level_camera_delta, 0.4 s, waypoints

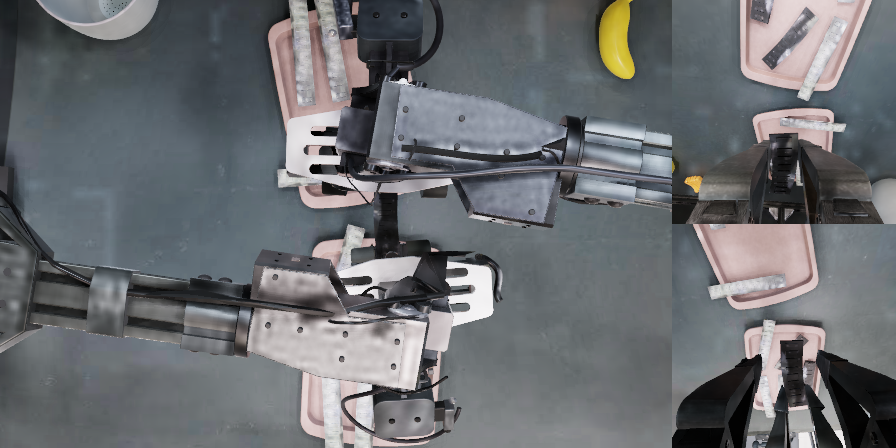R 20 668 76, 1 100 0, 100 -1 -4, 42. L 25 701 5, -1 96 27, -100 2 -10, 19. Camera 854, -3 100 5, 100 3 0

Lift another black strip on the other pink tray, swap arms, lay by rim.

R510558463500531500492 L522574400500510494495
